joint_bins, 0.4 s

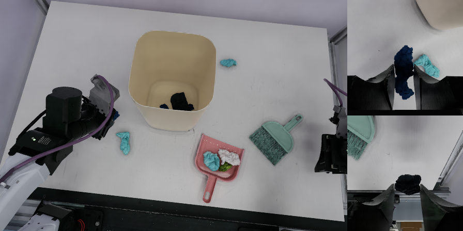R joints -25 96 72 -66 1 -26, 234 -437 84, 1 -2 -100, 1 -100 2, 42. L joints -11 73 45 -22 13 15, 306 221 95, 58 -32 -75, -50 -86 -2, 33. Camera 153 16 746, 28 2 -96, 11 -99 2

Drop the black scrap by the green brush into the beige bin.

128 129 128 128 128 128 98 128 129 128 127 129 129 75
